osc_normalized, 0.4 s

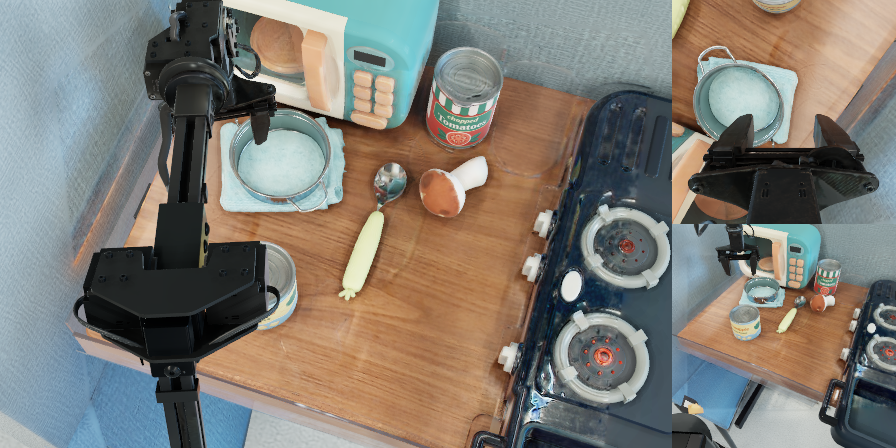R 381 170 94, -1 -1 -100, -54 84 0, 55. Camera -7 -92 853, 40 16 -90, 36 -93 0

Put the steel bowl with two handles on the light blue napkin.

done
